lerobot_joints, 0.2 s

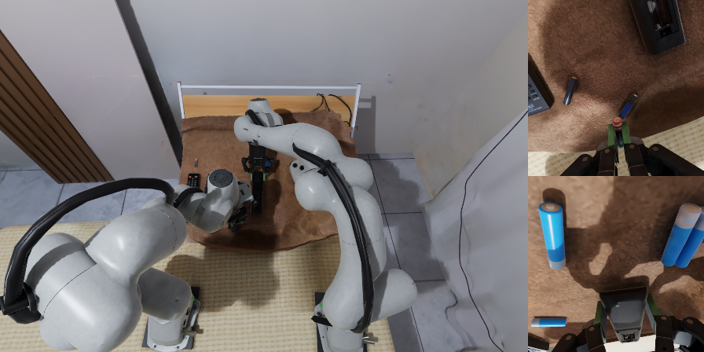R joints 19 47 11 -77 5 97 27, 513 24 14, -50 -2 -86, 3 -100 0, 50. L joints -16 -22 -20 -166 -12 145 -10, 281 116 67, 0 0 -100, -25 -97 0, 9. Camera -121 -5 1112, 51 0 -86, 4 -100 2
{"right_j1.pos": 19.4, "right_j2.pos": 47.3, "right_j3.pos": 10.9, "right_j4.pos": -77.3, "right_j5.pos": 5.1, "right_j6.pos": 96.8, "right_j7.pos": 26.6, "right_grip.pos": 57, "left_j1.pos": -16.4, "left_j2.pos": -22.4, "left_j3.pos": -20.4, "left_j4.pos": -166.0, "left_j5.pos": -12.5, "left_j6.pos": 144.5, "left_j7.pos": -9.6, "left_grip.pos": 11}

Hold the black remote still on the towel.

{"right_j1.pos": 19.3, "right_j2.pos": 45.9, "right_j3.pos": 10.9, "right_j4.pos": -76.8, "right_j5.pos": 5.4, "right_j6.pos": 95.0, "right_j7.pos": 26.9, "right_grip.pos": 11, "left_j1.pos": -19.5, "left_j2.pos": -25.8, "left_j3.pos": -21.7, "left_j4.pos": -168.3, "left_j5.pos": -15.1, "left_j6.pos": 143.3, "left_j7.pos": -11.6, "left_grip.pos": 0}
